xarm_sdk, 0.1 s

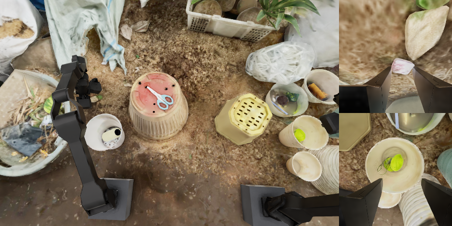R 301 -490 249, 2 -2 -100, 32 -95 2, 53. L 448 547 21, -15 38 -91, -94 -33 1, 29. Camera 118 83 824, 32 1 -95, 5 -100 0
right.set_servo_cartesian([301.0, -490.4, 248.7, 178.7, -0.8, 18.6])
right.set_gripper_position(525)
left.set_servo_cartesian([448.2, 546.6, 20.9, 179.2, 24.0, -70.8])
left.set_gripper_position(289)

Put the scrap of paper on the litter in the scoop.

right.set_servo_cartesian([301.0, -490.3, 248.6, 178.7, -0.7, 18.6])
right.set_gripper_position(528)
left.set_servo_cartesian([444.0, 546.5, 14.1, 178.3, 23.7, -71.2])
left.set_gripper_position(239)
